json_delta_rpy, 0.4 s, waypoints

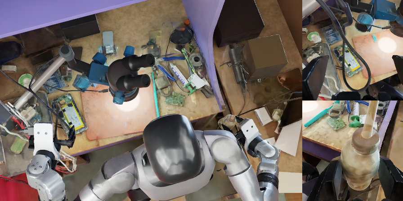R 78 -234 88, 81 36 -46, 41 -91 -1, 40. L 165 276 265, 75 -30 -59, -36 -93 1, 81. Camera -104 81 1288, 26 -7 -96, -27 -96 0

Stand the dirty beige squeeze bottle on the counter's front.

{"right": {"position": {"x": -23.6, "y": -54.8, "z": -9.0}, "rotation": {"roll": -0.4, "pitch": 0.4, "yaw": -5.5}, "grip": 0.00}}
